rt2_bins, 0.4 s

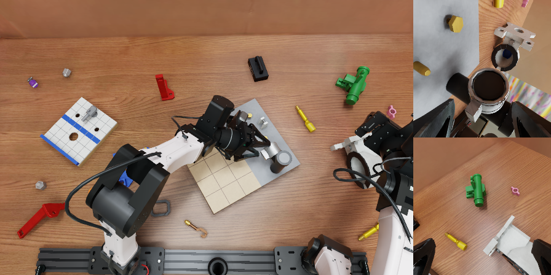R 286 -384 260, 74 -33 -58, -54 -82 -22, 94. L 291 -119 107, -9 -89 -45, 26 -46 85, 54. Camera 25 33 888, 36 0 -93, 0 -100 0

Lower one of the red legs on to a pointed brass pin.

0 128 128 128 128 128 128 0 132 142 148 147 123 130 107
